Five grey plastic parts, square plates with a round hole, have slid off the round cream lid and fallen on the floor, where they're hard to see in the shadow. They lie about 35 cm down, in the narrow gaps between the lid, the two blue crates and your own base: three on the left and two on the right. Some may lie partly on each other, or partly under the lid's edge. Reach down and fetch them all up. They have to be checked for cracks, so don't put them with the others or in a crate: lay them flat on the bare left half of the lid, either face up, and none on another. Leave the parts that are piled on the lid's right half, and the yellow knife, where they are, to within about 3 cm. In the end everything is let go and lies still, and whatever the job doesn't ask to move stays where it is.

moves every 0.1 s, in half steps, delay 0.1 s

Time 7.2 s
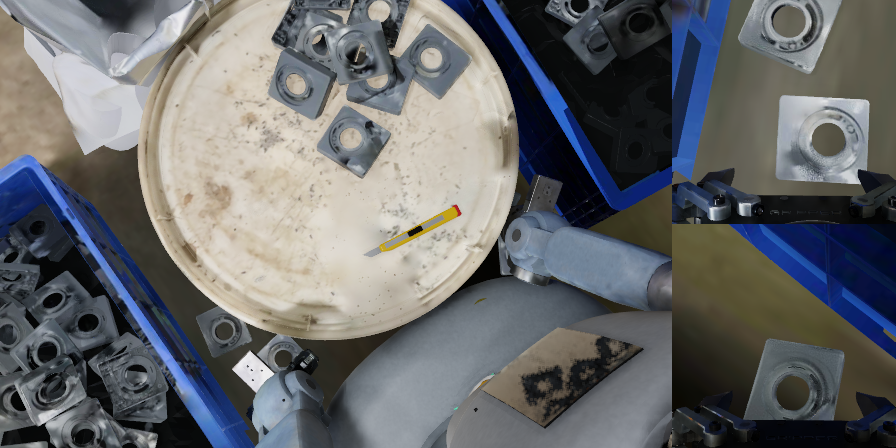C581 R567873316494594535594516471104e606724258 L473874237491599509569500573104e489723183

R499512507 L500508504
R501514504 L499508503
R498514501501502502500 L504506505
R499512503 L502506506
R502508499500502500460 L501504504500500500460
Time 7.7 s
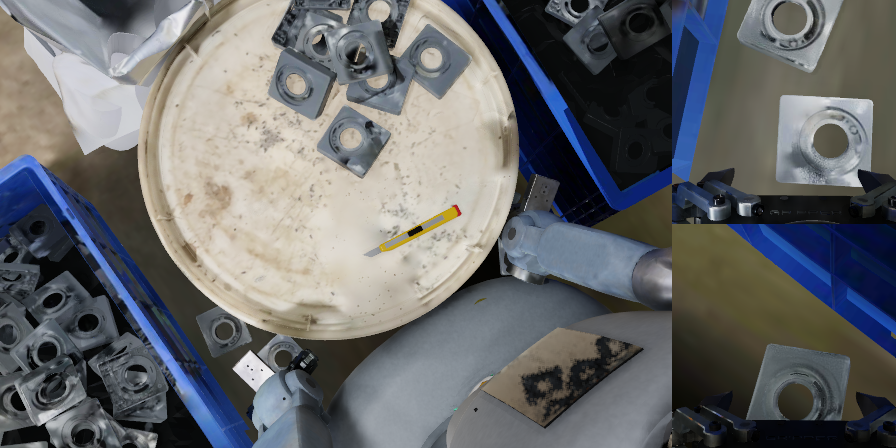C581 R567876318494593537594517471104e602724262 L473876237491599509569500573104e488723186

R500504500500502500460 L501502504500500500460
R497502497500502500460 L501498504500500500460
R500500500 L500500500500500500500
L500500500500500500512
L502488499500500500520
